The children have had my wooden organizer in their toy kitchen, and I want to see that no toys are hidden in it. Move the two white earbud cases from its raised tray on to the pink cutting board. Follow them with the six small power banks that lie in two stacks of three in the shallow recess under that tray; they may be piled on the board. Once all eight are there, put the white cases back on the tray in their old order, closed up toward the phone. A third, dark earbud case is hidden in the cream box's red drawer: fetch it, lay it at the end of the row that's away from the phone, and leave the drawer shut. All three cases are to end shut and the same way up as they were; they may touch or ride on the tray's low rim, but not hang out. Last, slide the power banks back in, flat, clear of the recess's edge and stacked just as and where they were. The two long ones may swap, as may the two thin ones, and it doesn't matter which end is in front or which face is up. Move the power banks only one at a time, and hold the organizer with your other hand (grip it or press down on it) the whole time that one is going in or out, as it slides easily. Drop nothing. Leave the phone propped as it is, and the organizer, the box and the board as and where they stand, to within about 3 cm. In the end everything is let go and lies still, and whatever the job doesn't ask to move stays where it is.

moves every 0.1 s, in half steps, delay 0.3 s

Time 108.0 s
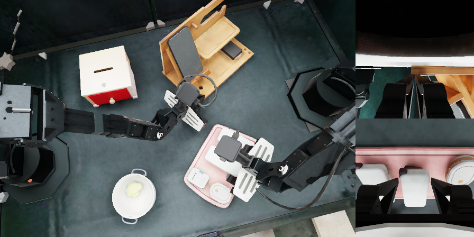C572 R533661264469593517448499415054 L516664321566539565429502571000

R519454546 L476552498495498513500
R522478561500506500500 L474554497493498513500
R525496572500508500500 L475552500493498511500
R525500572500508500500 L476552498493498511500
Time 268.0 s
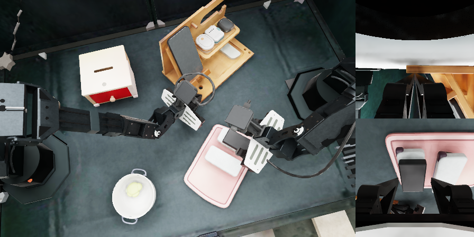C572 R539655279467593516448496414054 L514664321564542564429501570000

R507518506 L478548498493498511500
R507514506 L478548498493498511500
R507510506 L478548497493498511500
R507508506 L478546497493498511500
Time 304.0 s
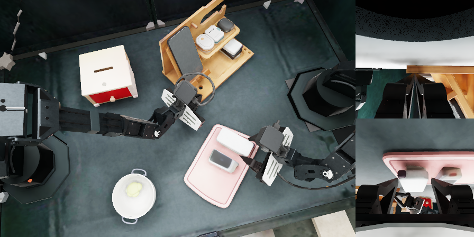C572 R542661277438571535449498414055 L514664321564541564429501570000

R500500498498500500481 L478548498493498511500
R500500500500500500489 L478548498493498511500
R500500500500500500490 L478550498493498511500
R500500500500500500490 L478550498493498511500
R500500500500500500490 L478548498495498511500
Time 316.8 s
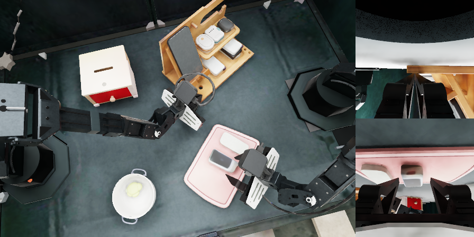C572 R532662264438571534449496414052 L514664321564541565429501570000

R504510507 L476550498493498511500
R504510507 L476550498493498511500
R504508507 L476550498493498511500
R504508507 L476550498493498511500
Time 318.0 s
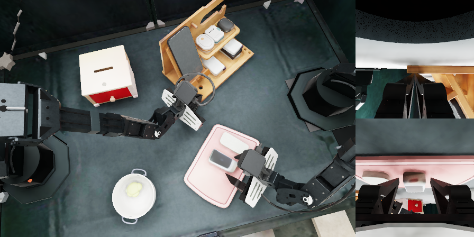C572 R532665265438571535449498414052 L514664321564541565429501570000

R500500500500500500493 L476550498493498511500
R500500500500500500493 L476550498493498511500
R500500500500500500492 L476548498493498511500
L476548498493498511500
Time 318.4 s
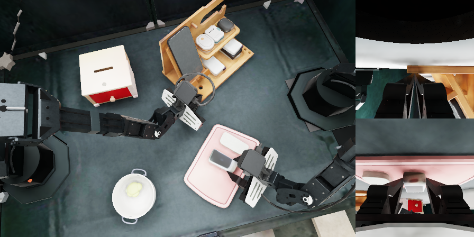C572 R532665265438571535449498414036 L514664321564541565429501570000

L476550498495500513500
L476550498495500513500
L476550496493498513500
R497470495498500501490 L476550496493500511500
R496440493496500501490 L476550496493498511500
R505436520495502503490 L476550496493498513500
R513446547495506503490 L478548497495498511500
R517464562500508502490 L478550498493498511500
R519476573500508500490 L478548498493498511500
R521484580500508500490 L476550498495498511500
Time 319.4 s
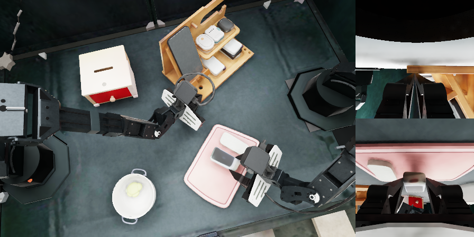C572 R533659266439571534449497414036 L514664321564541564429502570000

R518488575500508502490 L478548498495498511500
R518490575500508502490 L478548498493498511500
R520492577500508502490 L478548498493498511500
R519492573500508502490 L478548498493498511500
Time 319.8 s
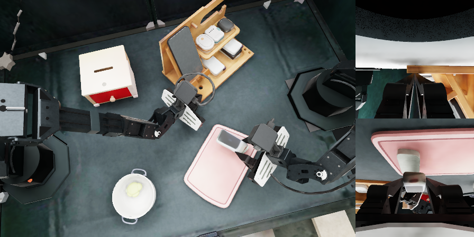C572 R538656278441571537445498416036 L514664321564541564429501570000

R518494575500508502490 L478548497493498511500
R520496577500508502490 L476550498493498511500
R518496575500510502490 L478548497493498511500
R511498577500510502490 L478548498495498511500
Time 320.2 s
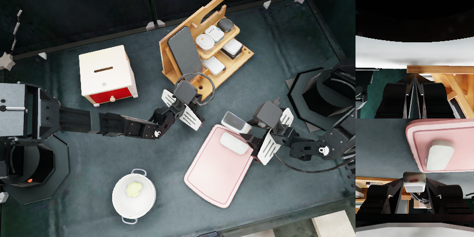C572 R542656291442571540442499419036 L514664321564541565429501570000

R506502582500512502490 L476550498495498511500
R503504579500510502490 L478548498493498511500
R496508580502510500490 L478550498493498511500
R490510580502510500490 L476550498495498511500
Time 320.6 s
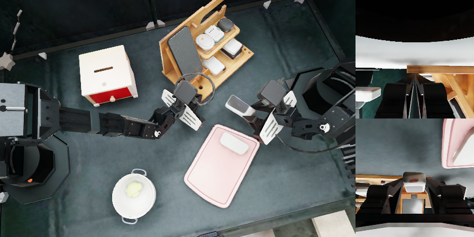C572 R545655304444571543437498422036 L514664321564541565429501570000

R488510578502512500490 L476550498493498511500
R477506575502510500490 L476550496493498511500
R465504572501508502490 L478550498493498511500
R467502558 L478550498493498511500
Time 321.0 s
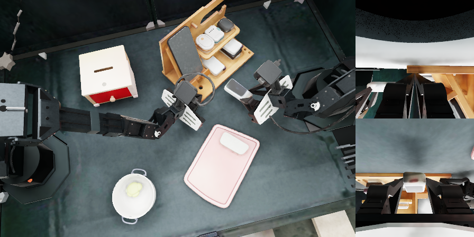C572 R544657318447571546432497427036 L514664321564541565429501570000

R465500549 L476550498493498511500
R458498543 L478550498493498511500
R451496545 L478550498493498511500
R451496547504500501490 L476550498495498513500
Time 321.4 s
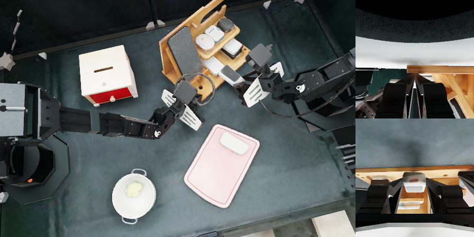C572 R540658329448570549428496431036 L514664321564541565429501570000

R451494545 L476550498493498511500
R455494540 L478548498493498511500
R461494531 L478550498493498511500
R470498528502500499490 L476550498493498511500
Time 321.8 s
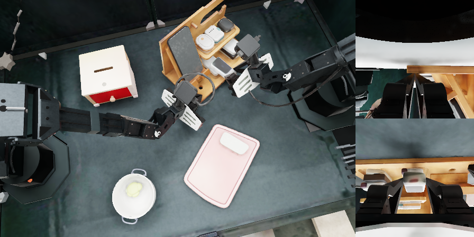C572 R534658337449570550428496431036 L514664321564541565429501570000

R477502525 L478548498493498511500
R481504524 L476550498493498511500
R482502522500500498490 L476550498493500511500
R485500517 L476550498493498511500
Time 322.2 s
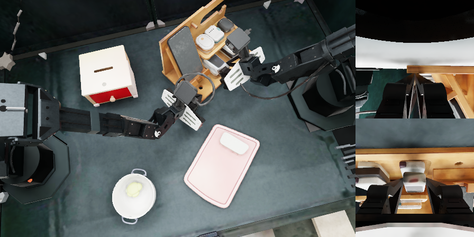C572 R529658342449570550428497430036 L514664321564541565429501570000

R487502511 L478550498495498513500
R489506510 L476550498495498513500
R488506507 L478548498493498511500
R488508507 L476550498493498511500
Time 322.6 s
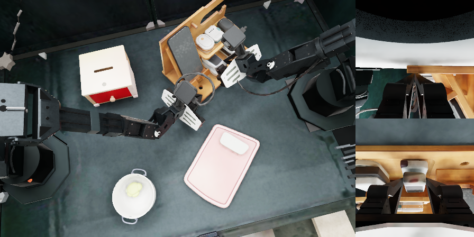C572 R528660344450571550428499430036 L514664321564541564429502570000

R490504508 L476550498493498511500
R492500506 L476550496493498511500
R492498506 L476550496493498511500
R495500505 L476550496493498511500
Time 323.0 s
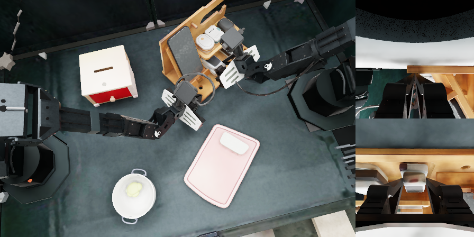C572 R527661345450571550429499430036 L514664321564541565429501570000

R494498507 L478548498493498511500
R495498505 L476550498493498511500
R497500505 L476550498493498511500
L476550498493498511500
L476550498493498511500
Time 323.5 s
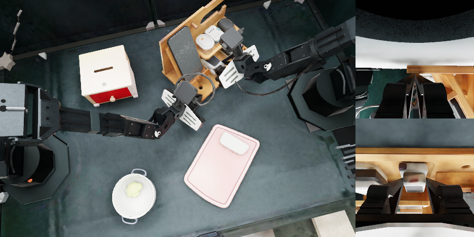C572 R527661345449570550429499430036 L514664321564541565429501570000

L476550498493498511500
L476550498493498511500
L478550498495498511500
R500498500502500500514 L476550498495498511500
R500498500502500500510 L478548498493498511500
R501488496500500502507 L476548498493498511500
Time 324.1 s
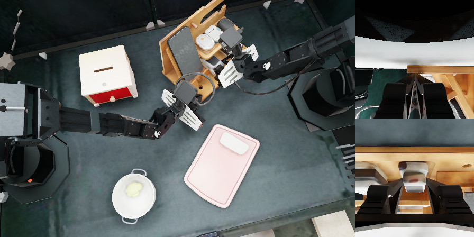C572 R526661345450570550429499430036 L514664321564541565429501570000

R504478493 L476548498493498511500
R510466486 L476550498493500511500
R512460478 L476550498493498513500
R527462457 L478550497495500513500
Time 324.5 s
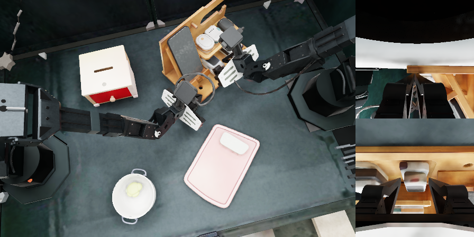C572 R527661346450570551428499431046 L514664321564541565429501570000

R540464442 L478550498493498511500
R537480454 L478548498493498511500
R538490450499496498500 L478548498495498511500
R544494441497496495500 L476548498495498511500
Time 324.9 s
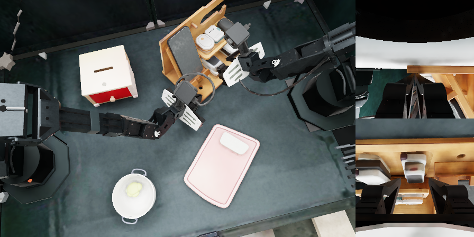C572 R529654342449570551427497431046 L514664321564541565429501570000

R544492433498492493500 L476548498493498511500
R535490426494490492508 L478548498493498511500
R530490423492490492508 L478548498493498511500
R524486422492488492505 L478548498493498511500
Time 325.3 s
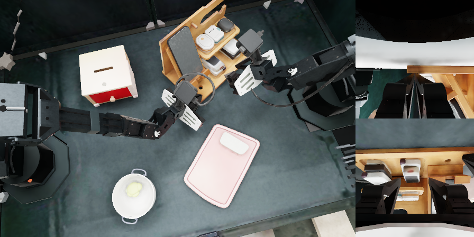C572 R535651333449571549428496431046 L514664321564541565429501570000

R521486419492488492500 L478548498493498511500
R522488415490488491500 L478548498493498511500
R521490419490488491500 L478548498493498511500
R517492418490486489500 L478548498493498511500
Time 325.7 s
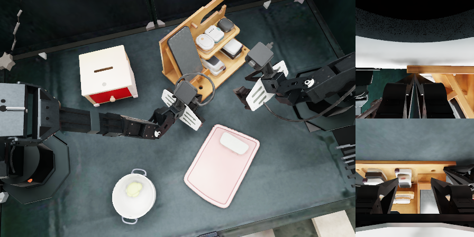C572 R540650320450575543432497427054 L514664321564541565429501570000

R513494417491486487500 L478548498493498511500
R511496418491486485500 L478548498493498511500
R503498416491484485500 L478546498493498511500
R499498413491484485500 L478546498493498511500
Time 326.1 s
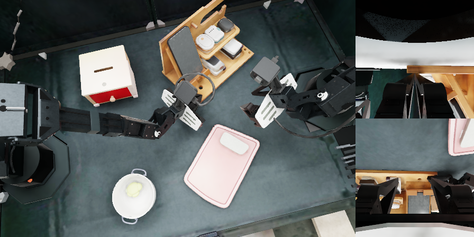C572 R544648307452580536436496423054 L514664321564541565429501570000

R496498418491484487500 L478548498493498511500
R498506427491486487500 L478548498493498511500
R499514440493488488500 L476550498493498511500
R499518448495488488500 L478548498493498511500
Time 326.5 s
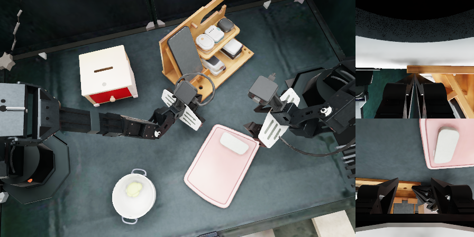C572 R544647293457586527442497419054 L514664321564541565429501570000

R499514454496488493500 L478548498495498511500
R500508469497492495500 L476548498493498511500
R500510475499494498500 L478546498493498511500
R497512481 L478548498493498511500
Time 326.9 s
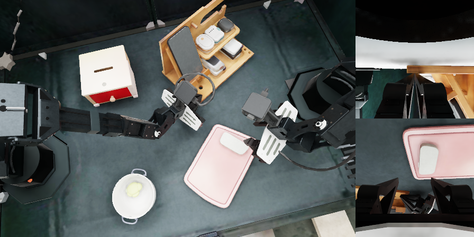C572 R544650284462590522446497416054 L514664321564541565429501570000

R497514481 L476548498493498511500
R496512483 L476548498493498511500
R498512483 L478548497495500511500
R498508483 L478548498495498511500
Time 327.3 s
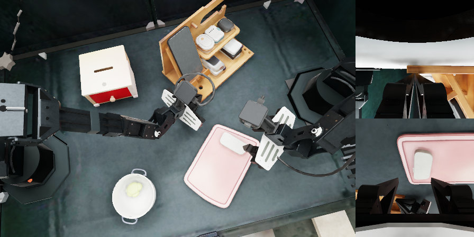C572 R543652281463591521447498415054 L514664321564541565429501570000

R498510483 L478548498493498511500
R497506487 L478546498493498511500
R499502489 L476548498493498511500
R500500492 L478548498493498511500
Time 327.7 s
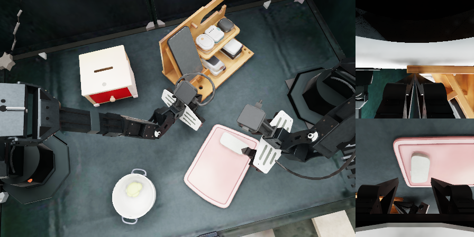C572 R543654280463591521447498415054 L514664321564541564429501570000

R500500492 L478550498493498511500
R500498494 L478550498493498511500
R501498496 L478548498493498511500
L476550496493498511500
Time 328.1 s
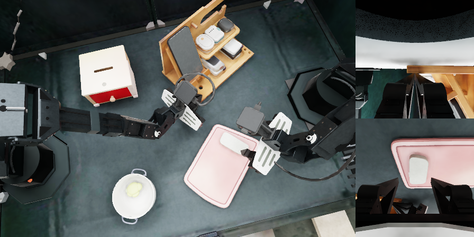C572 R542655279463591521448498415054 L514664321564541564429501570000

L478548498493498511500
L478548498493498511500
L478550498493498511500
R501518502 L478550498493498511500
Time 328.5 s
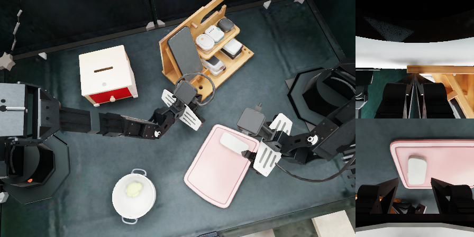C572 R543655278463591520448498414054 L514664321564541564429501570000

R505532505502500499500 L478550498493498511500
R506534508 L476550498493498511500
R503532503 L478550498493498511500
R500530500500500498500 L478550498493498511500
R499528496 L478550498493498511500
R500524500 L478550498493498511500
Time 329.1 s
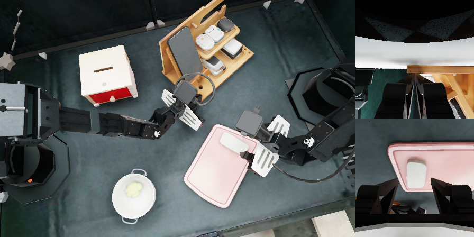C572 R542658278462590520448497414054 L514664321564541564429501570000

R501522502 L478550498493498511500
R503520503 L478550498493498511500
R503520505 L476550496493498511500
R505520505 L478548498493498511500
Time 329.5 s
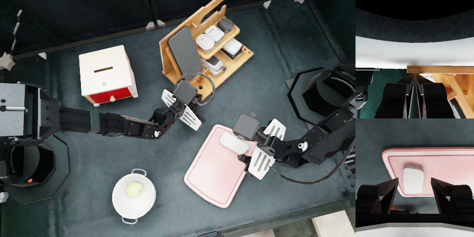C572 R541662276462591520448497414054 L514664321564541564429501570000

R505518505 L478548498493498511500
R507514506 L478548498493498511500
R506510508 L478548498493498511500
R506508508 L476550498493498511500
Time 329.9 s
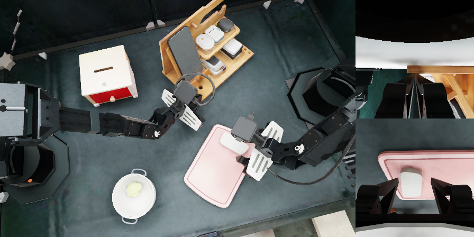C572 R541664276462590519448497414054 L514664321564541564429501570000

R508506508 L476550498493498511500
R508508508 L478548498493498511500
R505504505 L478548498493498511500
R503502503 L478548498493498511500
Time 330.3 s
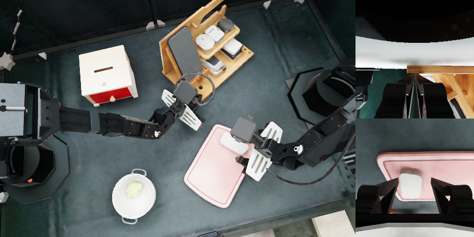C572 R541665276462591519448497414054 L514664321564541564429501570000

L478548498493498511500
L478548498495498511500
L478546498493498511500
L478548498493498511500
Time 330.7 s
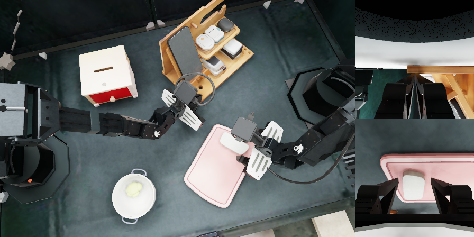C572 R541665277463591520448498414054 L514664321564541564429501570000

R499500498498500501473 L478546498493498511500
R499500498498500501473 L478548498493498511500
R498498500500500502485 L478548498493498511500
R500500500500500500491 L478548498493498511500
R500498500500498500490 L478548498493498511500
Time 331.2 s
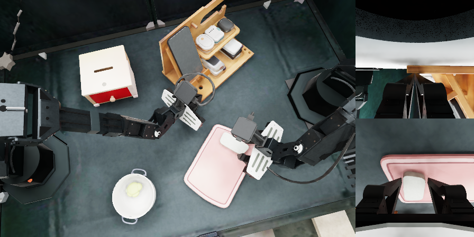C572 R541665277463591520448498414040 L514664321564541564429501570000

R500498500500500500490 L478548498493498511500
L478548498493498511500
L478548498493498511500
L478546498493498511500
L478546498493498511500
R496468499498500501490 L478546498493498511500
R491436494497500505490 L478546498493498511500
R497436522497504503490 L478548498493498511500
R504452550498508501490 L478548498493498511500
R510470567500510500490 L478548498493498511500
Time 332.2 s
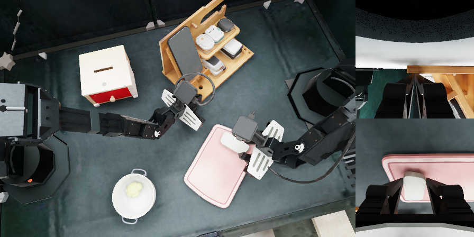C572 R542663277463591520448497414038 L514664321564541564429501570000

R513482578502512500490 L478548498493498511500
R513488580502512500490 L478548498493498511500
R513492578502510500490 L476548498493498511500
R508494581500512500490 L476548498493498511500
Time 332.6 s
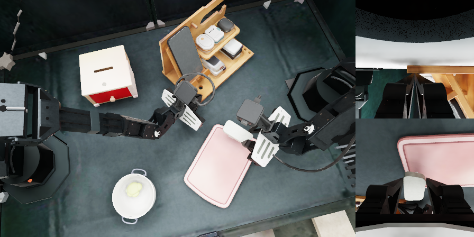C572 R543656285463591520445496416038 L514664321564541564429501570000

R506496582500512500490 L478548498493498511500
R503498579500512502490 L478548498493498511500
R498502580500512500490 L476548498493498513500
R492504580502512500490 L476550498493498513500
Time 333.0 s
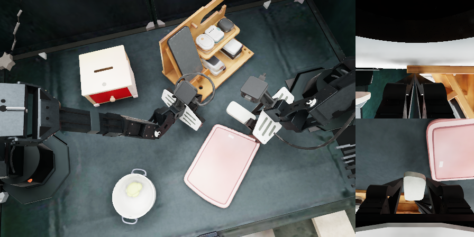C572 R546654298464591523440497420038 L514664321564541564429501570000

R490504580502512500490 L478548498493498511500
R487506575502512500490 L478548498495498511500
R487508567500510500490 L478548498495498511500
R485508558500508500490 L478548498495498511500
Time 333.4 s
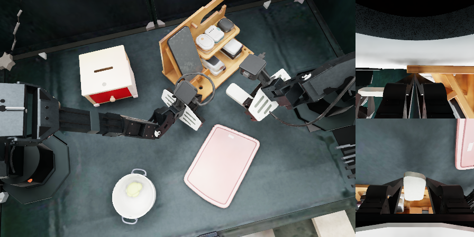C572 R546655312466590526434497425038 L514664321564542564429501570000

R488508548500508498490 L478548498493498511500
R491508537500506498490 L477548500493498511500
R489508528 L478548498495498511500
R484504521 L478548498495498511500
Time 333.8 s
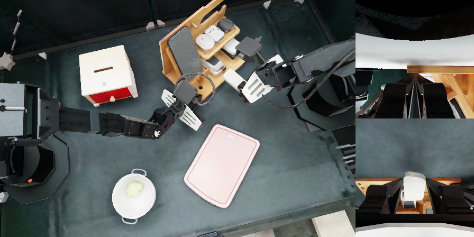C572 R544655324467590528430496429038 L514664321564542564429501570000

R483504516 L478548498493498511500
R482500514 L478550498493498511500
R480498513 L478550498495498511500
R480498513 L478550498495498511500
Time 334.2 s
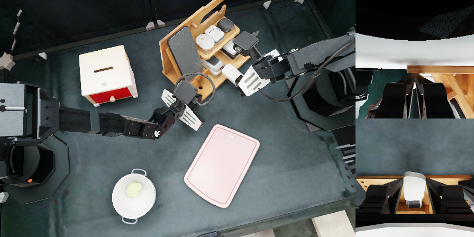C572 R543656328468590529429497430038 L514664321564542564429501570000

R480498513 L477548500495498511500
R481496512 L476550498493498511500
R486496507 L478548498493498511500
R489498503 L478548498495498511500
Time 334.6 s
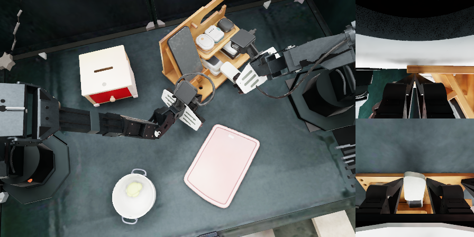C572 R542657330469590529429497430038 L514664321564542564429501570000

R487496501 L478548498495498511500
R489498503 L478548498493498511500
R489498503 L478548498493498511500
R491498502 L476550498493498511500
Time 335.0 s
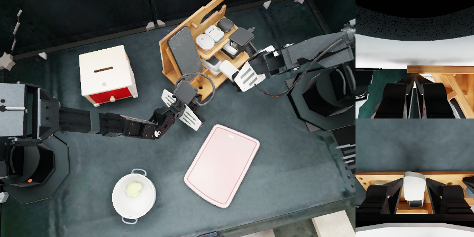C572 R541657331469590529428497430038 L514664321564542564429501570000

R494498500 L478550497493498511500
R496498501 L476550498495498511500
L478550498495498511500
L478550498495498511500
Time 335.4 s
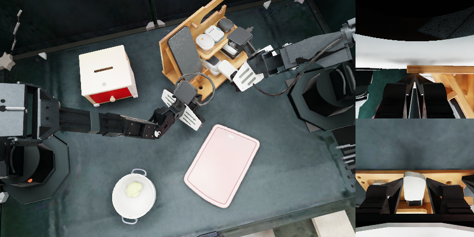C572 R540656332468590529428497430038 L514664321564542564429501570000

L478548498493498511500
L478550498493498511500
R489500512 L478550498493498511500
R478500523 L478548498493498511500
R469500533 L478548498493498511500
R466500537 L478548498493498511500
R465500539 L478548498493498511500
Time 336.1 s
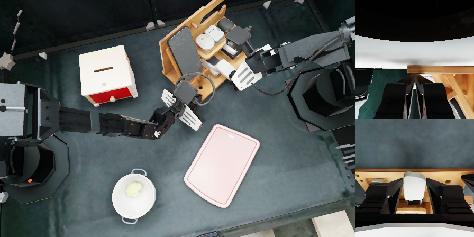C572 R538656333468590529429497430038 L514664321564541565429501570000

R466500537502502500490 L478548498493498511500
R477500525 L478548497493500511500
R481498518 L478548498493498511500
R481498516 L478550497493500511500
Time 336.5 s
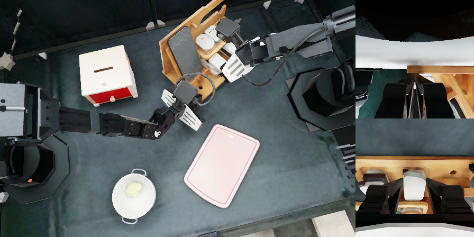C572 R532656339468590529429498430038 L514664321564541565429501570000

R481498518 L478548498495498511500
R486498515 L478548498495498511500
R489498512 L476550498493498511500
R489500510 L476550498493498511500
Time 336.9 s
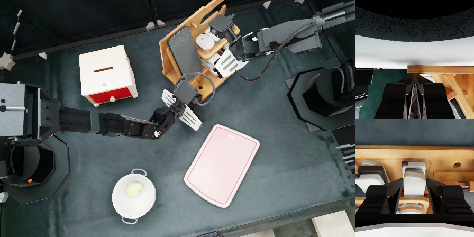C572 R529656343469590530429498430038 L514664321564541564429501570000

R491504510 L478548498495498511500
R492506508 L478548498495498511500
R492506506 L478550498493498511500
R493500504 L476550498493498511500
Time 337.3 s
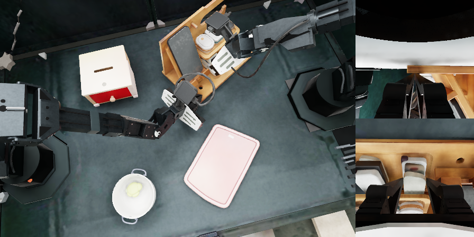C572 R527657345469590530429498430038 L514664321564541564429501570000

L478548498495498511500
L478548498495498511500
L476550498493498511500
L478550498493498511500
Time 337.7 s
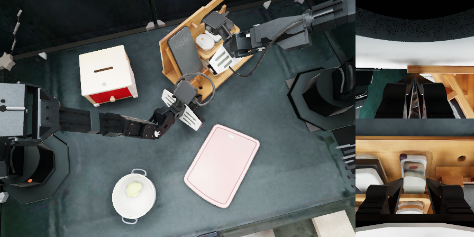C572 R526658346468590530428498430038 L514664321564541564429501570000

L478550498495498511500
L478548498495498511500
L478550498495498511500
R500500500500500500514 L478550498493498511500
R500500500500500500510 L478550498493498511500
R503488497500500500506 L478550498493498511500
R505476495 L478550497493500511500
R516468487 L478550498493500511500
